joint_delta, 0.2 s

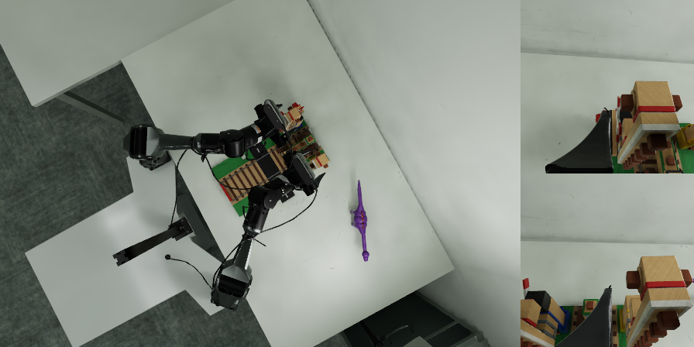R joints 42 112 -109 -46 48 56, 479 -22 296, 86 6 -50, 6 -100 -1, 80. L joints -30 97 -95 39 48 -49, 470 146 303, 82 5 -57, 7 -100 0, 79. Camera 294 -5 1331, 2 4 -100, 88 -47 0

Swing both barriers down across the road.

R484525480506480491501 L516534480493482509501
